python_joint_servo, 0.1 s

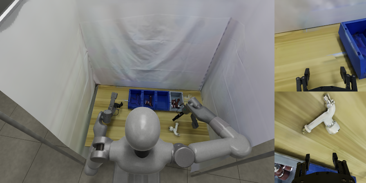R joints 123 75 -134 -109 -105 -66 -31, 342 -281 115, 0 26 -97, -66 73 20, 52. L joints 7 20 4 -126 -29 61 10, 458 218 89, 80 -12 -58, -15 -99 0, 70. Camera -190 33 1282, 55 1 -84, 7 -100 3
right.servo_j([2.148, 1.307, -2.330, -1.908, -1.833, -1.150, -0.550])
right.gripper.move(0.052)
left.servo_j([0.125, 0.354, 0.064, -2.195, -0.501, 1.058, 0.179])
left.gripper.move(0.070)

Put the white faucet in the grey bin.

right.servo_j([2.213, 1.307, -2.411, -1.921, -2.104, -1.044, -0.843])
right.gripper.move(0.053)
